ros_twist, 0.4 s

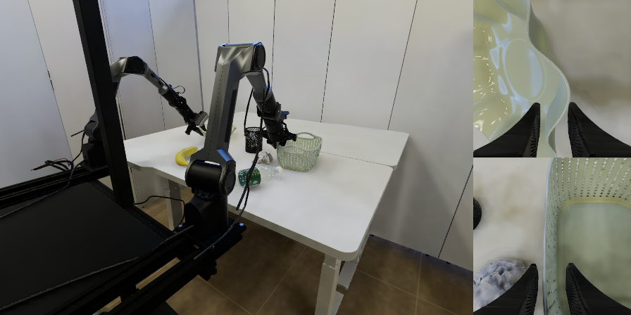R 482 -182 78, 64 18 -75, 27 -96 1, 22. L 500 298 48, 63 -2 -78, -78 0 -63, 22. Camera -314 -659 376, 70 62 -36, 66 -75 -1

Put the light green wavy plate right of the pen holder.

right_twist: {linear: {x: -0.003, y: 0.001, z: 0.000}, angular: {x: 0.01, y: 0.01, z: -0.01}}
right_gripper: {position: 0.000}
left_twist: {linear: {x: 0.003, y: 0.001, z: 0.004}, angular: {x: 0.01, y: -0.01, z: -0.01}}
left_gripper: {position: 0.000}
